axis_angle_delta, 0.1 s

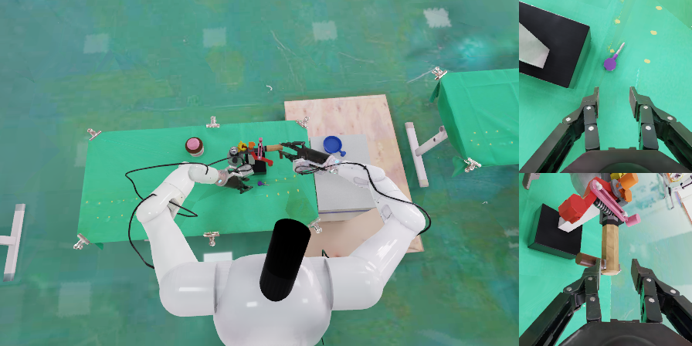R 540 -99 232, 50 72 -48, 67 3 74, 39. L 423 67 82, 12 -47 -87, -92 -37 8, 39. Camera 55 30 1415, 30 -1 -95, -3 -100 0

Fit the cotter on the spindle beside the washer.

right position: -0.5 0.6 -0.5; rotation: 0.10 0.51 0.85 0.8; gripper: 3.9
left position: 0.6 -1.0 -1.3; rotation: -0.08 -0.88 -0.47 1.8; gripper: 3.8
